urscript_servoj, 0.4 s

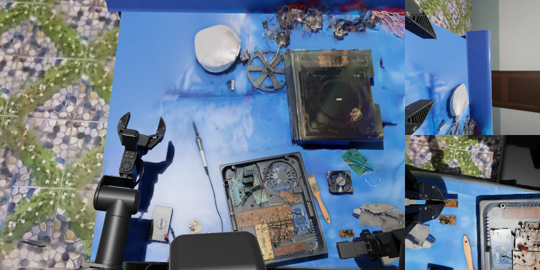R joints -84 -107 133 -117 18 8 42, 175 -479 80, 1 0 -100, 99 16 1, 10. L joints -2 12 -6 -90 9 11 -3, 595 226 170, 96 -13 -24, -14 -99 -2, 108. Camera 72 9 1351, 35 2 -94, 2 -100 -1
servoj([-1.4706, -1.8666, 2.3146, -2.0447, 0.3060, 0.1417, 0.7347]) # right
rq_move(232) # right
servoj([-0.0376, 0.2086, -0.1081, -1.5766, 0.1593, 0.1956, -0.0439]) # left
rq_move(0) # left

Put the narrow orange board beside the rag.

servoj([-1.4663, -1.7619, 2.4012, -1.9229, 0.2599, 0.1236, 0.6241]) # right
rq_move(255) # right
